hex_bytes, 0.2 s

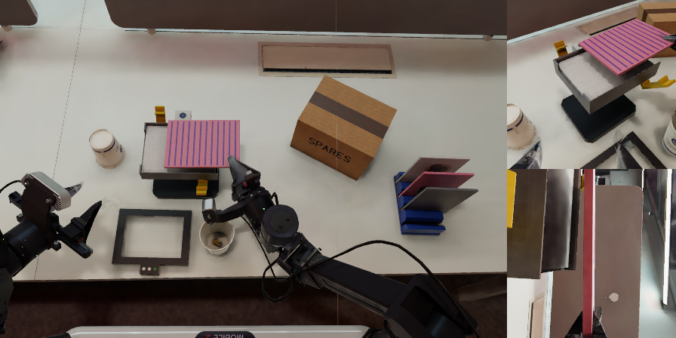R 1 762 355, -48 5 87, -4 -100 4, 5. L -246 707 264, 53 38 76, 82 0 -57, 49. Camera 957, 5 91 41, 100 -6 0

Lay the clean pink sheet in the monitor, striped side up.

8157B380B80C80D807FFF8008008008008008006ED
